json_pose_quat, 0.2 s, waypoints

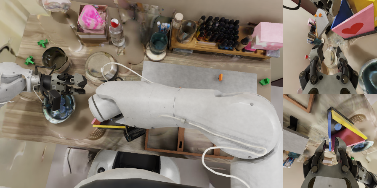R 277 118 149, 0 1 -100, -62 78 1, 27. L 338 272 161, 13 -93 -35, -65 19 -74, 39. Camera 223 24 913, 17 3 -99, 18 -98 0
{"right": {"position": [0.277, 0.118, 0.149], "rotation": [0.000, -0.330, 0.944, 0.003], "gripper": 0.027}, "left": {"position": [0.338, 0.272, 0.161], "rotation": [0.148, 0.319, -0.756, 0.552], "gripper": 0.039}}

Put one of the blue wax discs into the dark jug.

{"right": {"position": [0.280, 0.118, 0.169], "rotation": [0.003, -0.328, 0.945, 0.003], "gripper": 0.028}, "left": {"position": [0.316, 0.306, 0.139], "rotation": [0.146, 0.309, -0.840, 0.422], "gripper": 0.041}}
